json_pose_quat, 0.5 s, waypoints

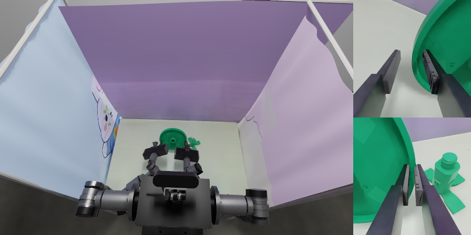R 454 -73 127, 87 0 -50, -8 -99 -13, 6. L 447 122 124, 76 -7 -64, 17 -94 31, 27. Camera -113 4 1416, 52 0 -86, 3 -100 2
{"right": {"position": [0.454, -0.073, 0.127], "rotation": [0.037, -0.864, 0.066, -0.498], "gripper": 0.006}, "left": {"position": [0.447, 0.122, 0.124], "rotation": [0.106, 0.895, 0.144, 0.409], "gripper": 0.027}}

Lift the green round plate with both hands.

{"right": {"position": [0.454, -0.071, 0.131], "rotation": [0.042, -0.863, 0.070, -0.499], "gripper": 0.000}, "left": {"position": [0.439, 0.135, 0.142], "rotation": [0.134, 0.913, 0.264, 0.280], "gripper": 0.026}}
